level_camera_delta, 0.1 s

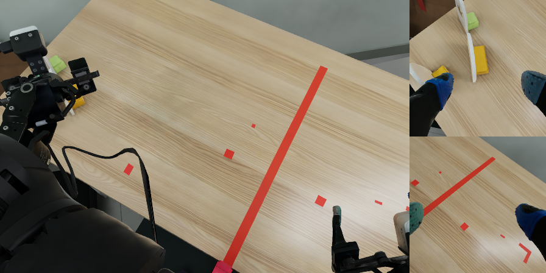R 237 447 101, -6 43 90, 97 -20 16, 95. L -288 521 359, -30 68 67, 92 3 38, 71. Camera 675, 0 91 41, 100 0 0

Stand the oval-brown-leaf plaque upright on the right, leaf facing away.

L491501505498494500499
